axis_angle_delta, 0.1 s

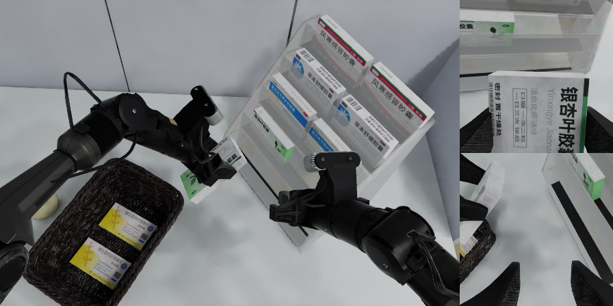R 262 -139 272, 57 36 -74, 22 -93 -28, 40. L 351 -17 234, 10 -68 -73, -88 -40 25, 65. Camera -20 -7 897, 50 -3 -86, 1 -100 4

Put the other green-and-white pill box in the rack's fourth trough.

right position: -0.4 1.1 2.4; rotation: 0.86 0.04 -0.52 12.9; gripper: 4.1
left position: 1.1 -3.0 3.0; rotation: -0.61 0.49 0.62 13.1; gripper: 6.2
